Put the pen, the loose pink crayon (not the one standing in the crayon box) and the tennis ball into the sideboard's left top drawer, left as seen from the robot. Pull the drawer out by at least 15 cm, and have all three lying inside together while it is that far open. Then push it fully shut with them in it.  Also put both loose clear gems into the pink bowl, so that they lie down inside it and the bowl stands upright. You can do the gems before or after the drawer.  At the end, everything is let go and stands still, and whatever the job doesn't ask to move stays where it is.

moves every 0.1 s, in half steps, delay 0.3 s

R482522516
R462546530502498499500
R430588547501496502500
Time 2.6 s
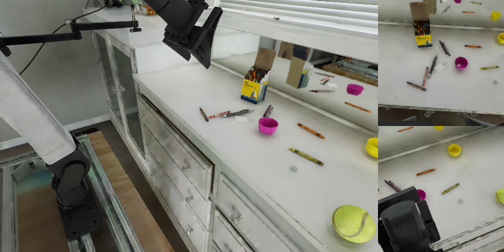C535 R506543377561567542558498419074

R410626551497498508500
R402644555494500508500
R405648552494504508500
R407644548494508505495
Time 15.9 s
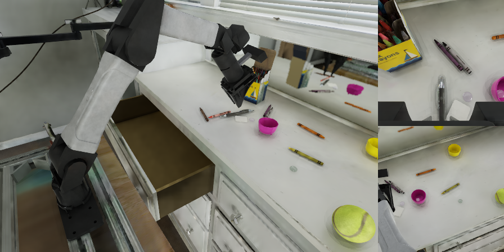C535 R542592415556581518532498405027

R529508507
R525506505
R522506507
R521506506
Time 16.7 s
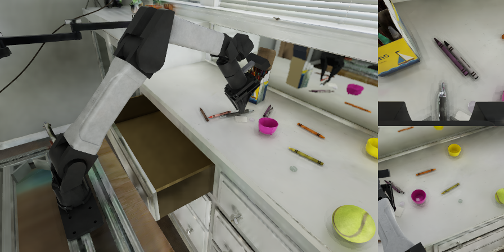C535 R546599416555582518533499406027

R511512498
R510514497
R509514495
R509512495
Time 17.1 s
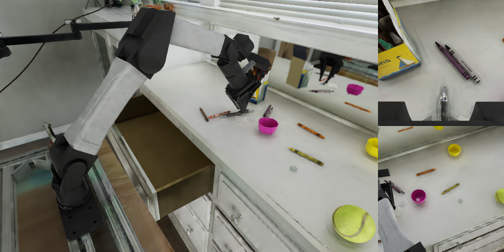C535 R547599417556581519533499406027

R506510495
R506510495
R506510495
R506510495
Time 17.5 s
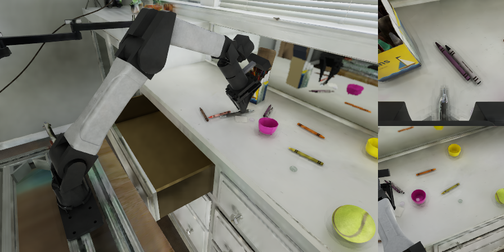C535 R547599417556580519533499406027

R505510493
R502510496
R499508498
R497504500
R497502500
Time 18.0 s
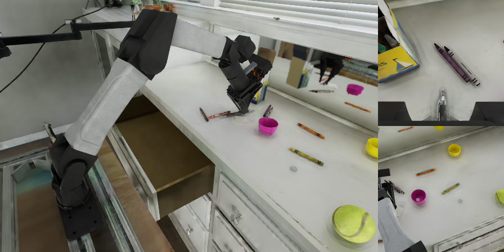C535 R548600416556580520533500406027

hold
hold
R497502500500500500473
R498500501500500500473
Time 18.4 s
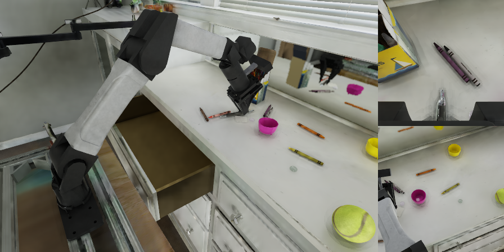C535 R548600416556581520534500406027

R498498501500500500486
R499498498498500501488
R499500498498500501488
R498498501500500500488
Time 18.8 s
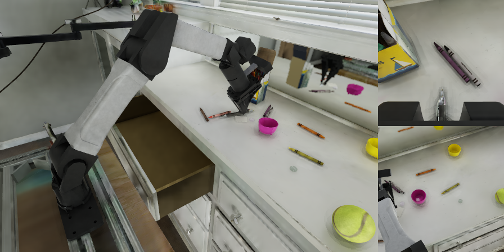C535 R548600417556580520534500406012

R500480500
R500462500
R503438503
R513416512503500495490
R523412520508500491490
R523424520509500489490
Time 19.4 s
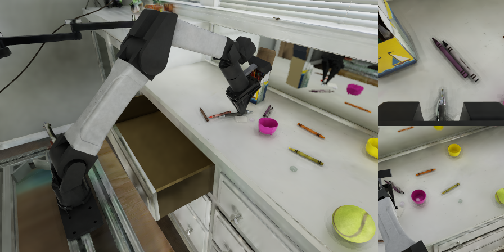C535 R546600414552584517534498406012

R515456514506500492490
R511478509503500495490
R509484508503500495490
R509482508503500495490
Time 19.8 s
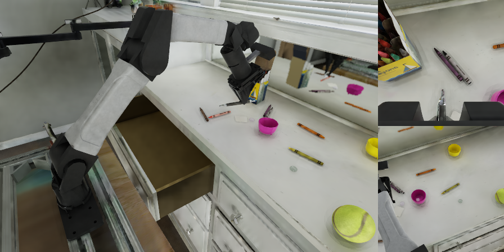C535 R547589416554582518534499406012

R511480509505500493490
R511480509505500493490
R509480508503500495490
R509480508503500495490
